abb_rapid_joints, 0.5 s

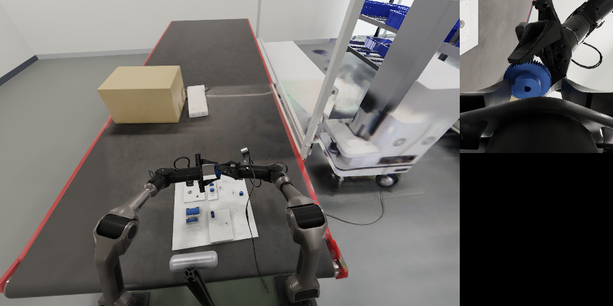R joints 5 111 -77 92 66 -48, 425 -61 257, 24 96 -17, -34 25 91, 63. L joints -19 118 -90 -89 54 -38, 434 -37 242, 25 -94 -24, -83 -8 -56, 60. Camera -122 -68 925, 69 -4 -72, -8 -100 -2
T_ROB_R: MoveAbsJ [4.6,110.9,-77.1,91.6,66.1,-48.4], vmax, fine, tool0;
T_ROB_R: g_MoveTo 62.5;
T_ROB_L: MoveAbsJ [-18.8,118.2,-89.7,-88.8,54.5,-38.5], vmax, fine, tool0;
T_ROB_L: g_MoveTo 60.4;

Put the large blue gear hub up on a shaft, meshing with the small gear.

T_ROB_R: MoveAbsJ [4.7,111.7,-77.3,91.6,65.2,-48.8], vmax, fine, tool0;
T_ROB_R: g_MoveTo 62.8;
T_ROB_L: g_MoveTo 19.8;
